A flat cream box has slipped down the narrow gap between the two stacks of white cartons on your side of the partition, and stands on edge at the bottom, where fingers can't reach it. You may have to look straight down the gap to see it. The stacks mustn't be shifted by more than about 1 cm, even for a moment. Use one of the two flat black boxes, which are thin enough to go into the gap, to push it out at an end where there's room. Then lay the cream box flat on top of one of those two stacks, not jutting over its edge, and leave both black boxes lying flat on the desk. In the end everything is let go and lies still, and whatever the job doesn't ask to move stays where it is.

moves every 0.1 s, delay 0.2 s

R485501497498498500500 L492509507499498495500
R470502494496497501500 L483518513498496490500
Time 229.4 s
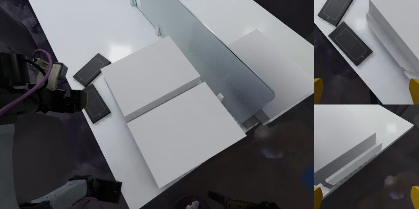C568 R627622283507557582599503489093 L422620307508588547599498486093

R457503490494496501500 L478526519498495486500
R448501488494494501500 L477528523499496483500
R447499487494494501500 L480525524501497482500
R455502488494496502500 L484518522502499483500
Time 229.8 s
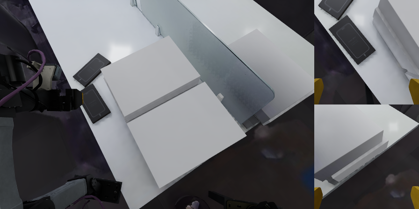C568 R618622282504559581600500494093 L414628310512590543599489497093

R456504488493496503500 L484518521503499483500
R456504487493497503500 L483520520502498482500
R460504487494497502500 L484519518502498483500
R459501487494498501500 L483520519502497483500
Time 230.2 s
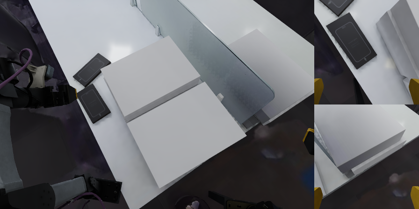C568 R603621281498562578600499503093 L406635315522588542596474505093

R459500487494498501500 L483520519502497482500
R463500489495499501500 L484518517502497483500
R466496492497500500500 L484522516501496482500
R467492497498501499500 L485522516502495482500
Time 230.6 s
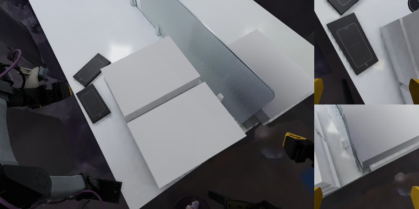C568 R588620280491566575599499513093 L398643320531585542591460514093

R469491500499501499500 L487521515502495483500
R472491506500503499500 L489522513501495482500
R475490513501505499500 L491524511501495482500
R472489519502504500500 L491526509500494481500
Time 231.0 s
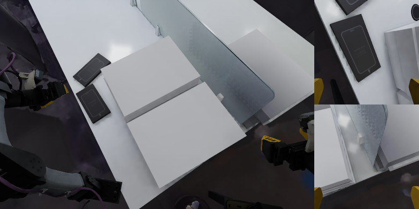C568 R574621280485569571598498522093 L392651323539582542584449520093

R483487519504506500500 L495519507501495484500
R482487520504506500500 L495520507500494484500
R477485519505504501500 L495521508500494483500
R466483519505501501500 L492526509499492481500
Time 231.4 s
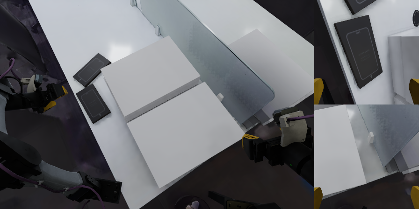C568 R565624284485573566597498524093 L388659325546578543576441525093

R463484521505500502500 L489529510499492480500
R463486522504501502500 L488526511501492480500
R464487522504501502500 L488522513502492481500
R464487523504501502500 L490520514502492483500
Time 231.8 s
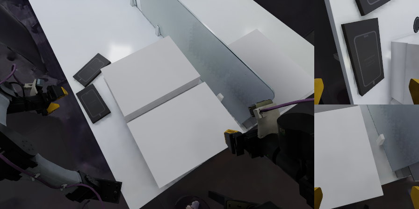C568 R551625288481575563595497531093 L384669327553572544566432533093

R463487524504500502500 L491518515503492484500
R465487525504500502500 L492516515503493485500
R463489525503497503500 L501517515502495486500
R462490526502495504500 L509518515502496488500
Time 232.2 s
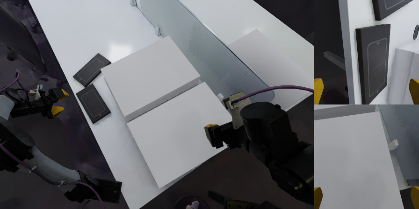C568 R539627293480578560593497536093 L381678330559566546554425539093

R461492525501494505500 L516518514501498489500
R459493528501493505500 L520520514501498490500
R459495529501492504500 L525524514501499490500
R462494528501492503500 L524522512501499491500
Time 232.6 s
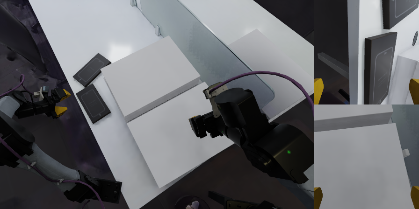C568 R528629301477580556592498540093 L382684333560564548550423540093

R463499526499491501500 L522523513501499492500
R464503524496490500500 L521522514501499493500
R470504517496491499500 L519519512501499493500
R474505513496492499500 L514511507501499494500
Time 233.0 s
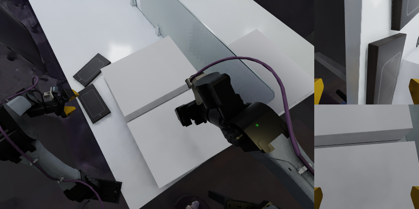C568 R518631311473581552589500545093 L387692336561563548548422540093

R479503508496493499500 L507504504501499495500
R479499509497493500500 L503499502501499495500
R482500508498494500500 L503498500500499495500
R485502504497495499500 L504498499500499495500
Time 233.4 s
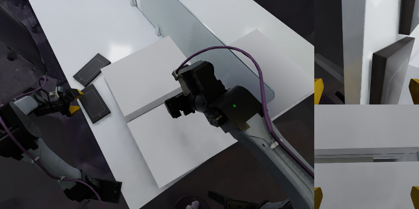C568 R511633317471583548587501550093 L390694338561563548548422540093

R487502502497495499500 L504498499500499495500
R487500502498496499500 L504497499500499495500
R490500500498496499500 L504498499500500495500
R495498499500498500500 L505498499500500495500
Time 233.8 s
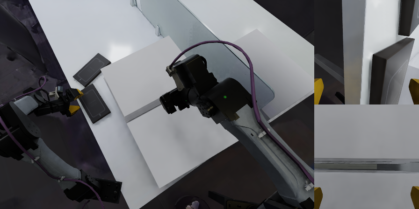C568 R508634319470583546585502552093 L390694338561563548548422541093

R499496500501499500500 L505498499500500495500
R501494502502500500500 L504497499500500495500
R501493502 L504498499500500495500
R501493502 L504497500500500495500
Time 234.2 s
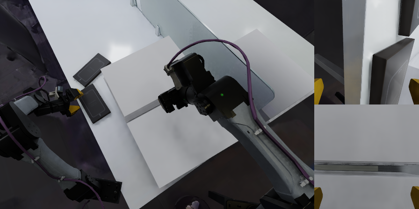C568 R507634320470583546585502553093 L390694338561563548548422541093

R500493502 L504497500500500495500
R500493501 L504498500500500495500
R499493501 L504497500500500495500
R499493501 L504497500500500495500
R499493501 L504498500500500495500
R500493502 L504497500500500495500
R500493502 L504497500500500495500
R500494501 L504497500500500495500
R500494501 L504497500500500495500
R500494501 L504497500500500495500
R500494501 L504497500500500495500
R500494501 L504498499500500496500
R500494501 L503499499499500497500
R500494501 L502500498
R500494501 L502500498
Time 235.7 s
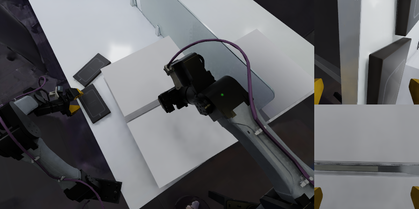C568 R507634320470583546585502553093 L390694338562561549546421540093

R499494501 L502500499
R500494501
R500495501
R500497501
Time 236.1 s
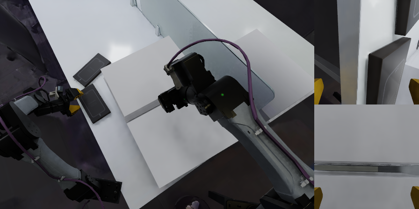C568 R507633320469583547585502553093 L390694338563561549546421540093

R500497500
R500497500
R500497501
R500497501
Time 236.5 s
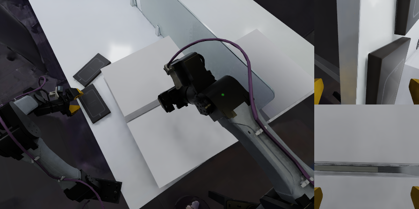C568 R507633320469583547585502553093 L390694338563561548546421540093

R500497501
R500497500
R500497500
R500497501
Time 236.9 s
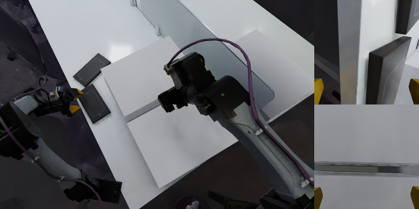C568 R507633320469583547585502553093 L390694338563561548545421541093

R501497501
R501497501 L505505507
R500497500 L510510515
R500497500 L511513517
R500497500 L511512519
R500497501 L501512513504499502500
R500497500 L492514506505499503500
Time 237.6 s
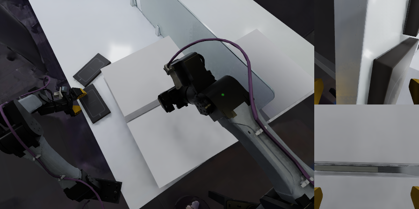C568 R507633320469583547585502553093 L395697340565561545543421544093

R500497501 L485521498504499503500
R501497501 L481528492503499503500
R501497501 L479527491502499505500
R500497500 L477525489501499508500
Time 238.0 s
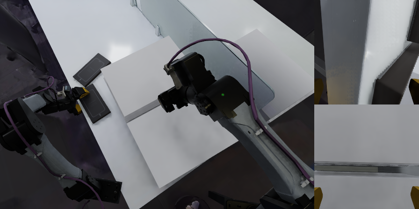C568 R507633320469583547585502553093 L396699341568555548539417541093

R500497500 L475524486498498511500
R500497500 L474524483497497511500
R500497501 L474524480496496511500
R500497500 L476524478495495511500
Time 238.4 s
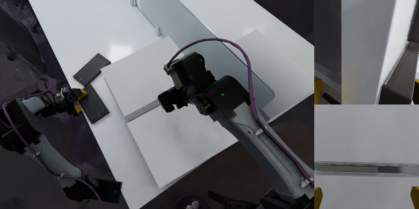C568 R507633320469583547585501553093 L392699340569552551536415537093

R500497500 L478524476495495510500
R501497501 L479524475494495511500
R501497501 L478521474493495512491
R500497501 L478519474492495513491
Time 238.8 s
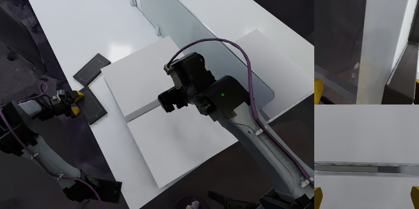C568 R507633320469583547585501553093 L389699338568549555532413537093

R500497500 L478518474492494514485
R500497500 L478519474491494514489
R500497500 L478518475491494514485
R500497501 L478519475490494513490
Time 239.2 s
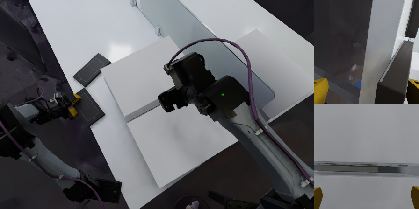C568 R507633320469583547585501553093 L387698335566548558530412537077

R500497501 L485517482496495507477
R501497501 L491514489501496501481
R501497500 L497510496506496497471
R501498500 L501506499508496494480
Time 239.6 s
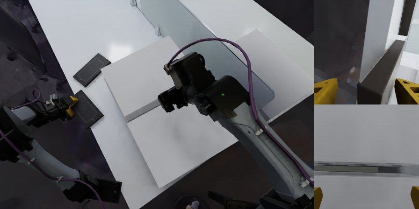C568 R507633320469583547585502553093 L385695334565543562527410534051

R500498500 L505498501505497496472
R500498500 L506490503501498500481
R500498500 L506480504498498503475
R501498501 L506474503494498506482
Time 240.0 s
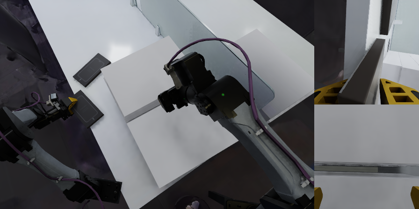C568 R507633320469583547585502553093 L386690335568528568516404523018

R501498501 L509458499495498508490
R501498501 L514438496499499507491
R500498500 L515424493502499509491
R500498500 L513422492504500510491
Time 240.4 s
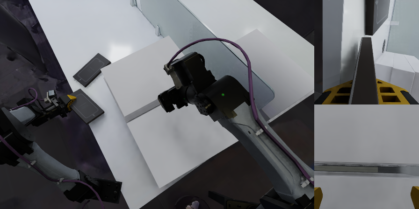C568 R507633320469583547585501553093 L388681336566533567520406527010

L517430486506501512491
R501498500 L520436482508502513491
R501498500 L523431481512503517491
L525427480516504520491
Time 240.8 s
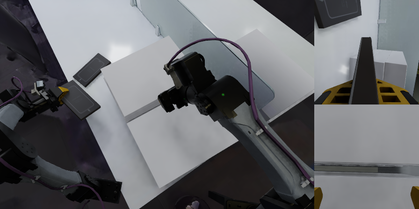C568 R507633320469583547585501553093 L392658334564534569527406521010

L517451484512503516491
L508478490507502511491
L500499496502500506491
L498503499501500505491
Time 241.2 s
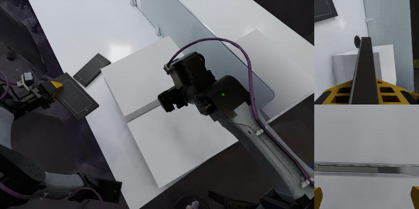C568 R507633320469583547585501553093 L398641330562533571539408508010

L498502500502499505491
L498502500502500505491
L498502500502500505491
L498502500501500505491
L498502500502500505491
L498501500502499505491
L498500500502499506491
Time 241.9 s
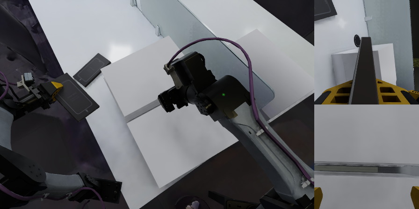C568 R507633320469583547585501553093 L398641329563533570539408509010

L498501500502500506491
L498501500502499505491
L498501500502499505491
L498501500502499505491
L498501500502499505491
R501496494503500501500 L506488497506501508491
R503493488505500502500 L515476494510503511491
R505490483506500504500 L522464491514505514491
R501486485507500505500 L520466491514505514491
R501482487509500506500 L519464492515505514491
R503486487509501505500 L518464492516505514491
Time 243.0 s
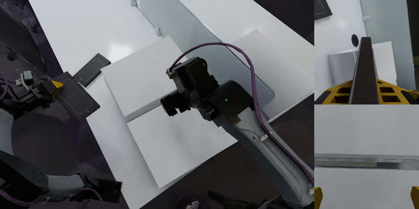C568 R509633316470583548585500553093 L403635328563532571545411501010

R506491485507502504500 L520460492517505515491
R507489483507502505500 L523453490519506518491
R506487481508502506500 L524449490521506519491
R505489483507502507500 L520454492520505518491
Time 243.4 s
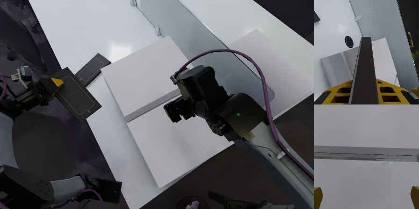C568 R512630311469579552585498553093 L408627326563530571552415490010

R504489482507501507500 L520454492520504518491
R504489483507501507500 L521453493521504519491
R504492484507501506500 L520454494521503519491
R505491482507502507500 L526457495522504518491
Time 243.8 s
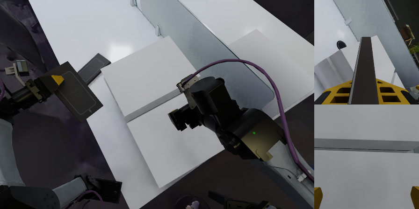C568 R515628305466576556585498553093 L415617323565528571559423476010

R506490481507502507500 L531461495521504516491
R505491483506502507500 L528467497519503514491
R504491484506502507500 L530471498518502512491
R504492485506502506500 L531476500517501510491
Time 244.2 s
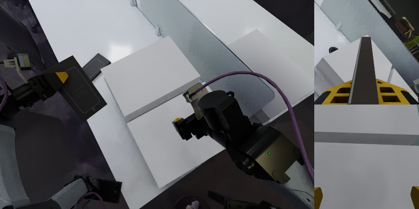C568 R518625298464572559584498553093 L425608321568525569564434460010

R505495483506502506500 L536478500516501509491
R505494483506502506500 L536477501517500509491
R506493483506502507500 L535475503518499508491
R506492483506502507500 L535474504519499508491
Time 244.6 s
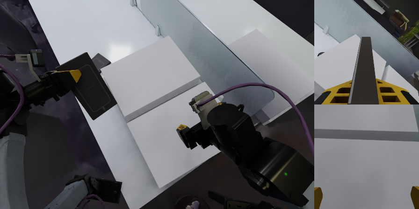C568 R520624292463569562585498553093 L438605320573523565564442450010

R503495489505502506500 L521478505516496506491
R500499495503501504500 L520481508516496505491
R498503500500501503500 L524484511516496505491
R497507501 L533485513517498505491
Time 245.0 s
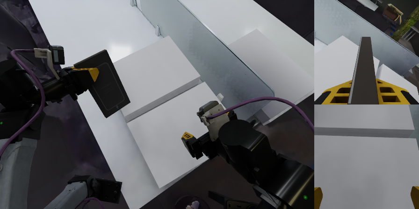C568 R522621288461565565585498553093 L450603320575522562563448442010

R497507500499500502500 L524485512515498504491
R497507501 L521483515517496504491
R497507501 L524481515518496504491
R497507500 L534476514521498504491
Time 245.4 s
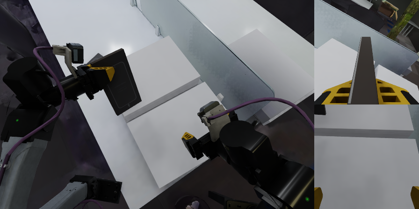C568 R522621288461565565585498553093 L461603321578522559561454436010

R496507500 L525475511520498503491
R497507500 L523471514522497503491
R497507500 L526467514524497502491
R497507500 L534464514525499502491
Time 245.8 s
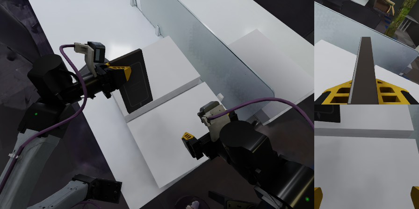C568 R522621288461565565585498553093 L473605322580523555559459430010

R497507500 L526464511523498501491
R497507500 L524462512524497500491
R497507500 L526462513525497500491
R496507500 L534462514525499500491
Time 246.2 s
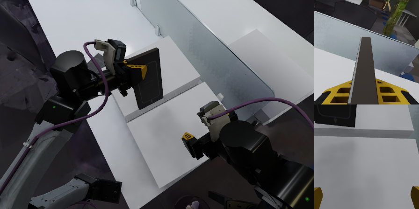C568 R522621288461565565585498553093 L484606323583523551556467424010

R497507500 L526464512522498499491
R497507500 L525463512522498498491
R497507500 L528462512523498498491
R497507500 L536460514525499498491
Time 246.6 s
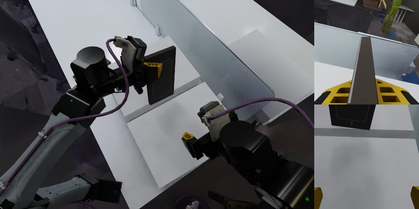C568 R522621288461565565585498553093 L495606324585522548553475419010

R497507500 L527463511522498497491
R497505500 L525465512521497497491
R496502501 L527464513521497496491
R496502501 L531462515521498496491
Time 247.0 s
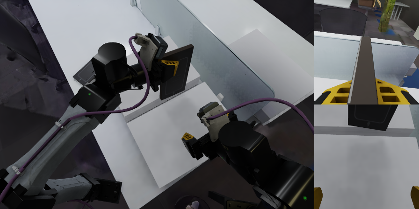C568 R522622288461566565585498553093 L507606325587522545549483414010

R496502501 L536467515520498495491
R496502501 L534470516518497495491
R496502501 L524470516517495494491
R497503501 L520469516515494493491
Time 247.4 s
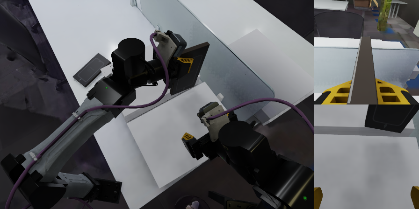C568 R522622288461566565585498553093 L519607328588521542545490411010

R497502500 L516467516515494492491
R498500500 L516465516514494492491
R498498499 L515466514514494492491
L510467511513494492491
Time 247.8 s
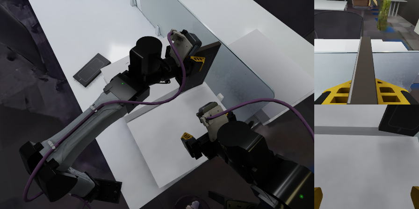C568 R522623288461565565585499553093 L526609331588521543545492411010

L503470509512495493491
L499471509511495493491
L497473508510495494491
L496475508509495495491
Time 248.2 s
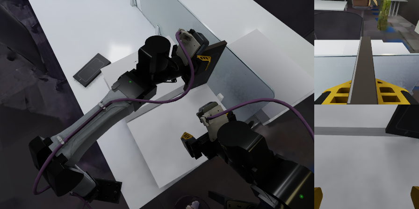C568 R522623288461565565585499553093 L529610332588522543545492411010

L496478508508496495491
L496480508508496496491
L497481507508496496491
L497480507508496496491
L497480507508496496491
L497480507508496496491
L497480507508496496491
L497480507508496496491
L497480506507496496491
L498481505507497496491
L498482504506497496491
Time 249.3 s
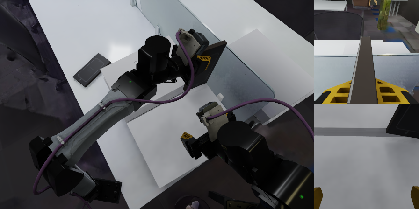C568 R522623288460565565585500553093 L529610332587521544546493411010

L498482503506498496491
L499482503506498496491
L499483502505498496491
L499483502505498496491
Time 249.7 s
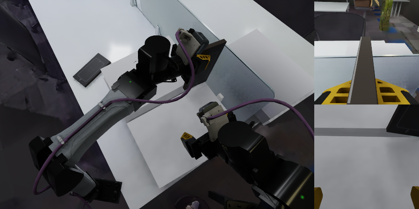C568 R522623288460565565585500553093 L528609332587521545547494412010

L499483502505499496491
L499483502505499496491
L499483502505499496491
L499483502505499496491
L499483502505499496491
L499483502505499496491
L499484501505499496491
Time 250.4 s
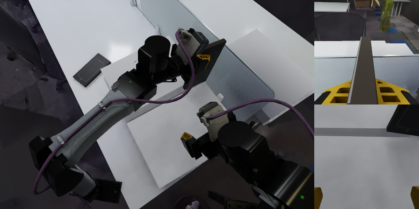C568 R522623288460565565585500553093 L528609333587520545547494412010

L499487501504499497491
L499491500502499498491
L499494500
L498495500
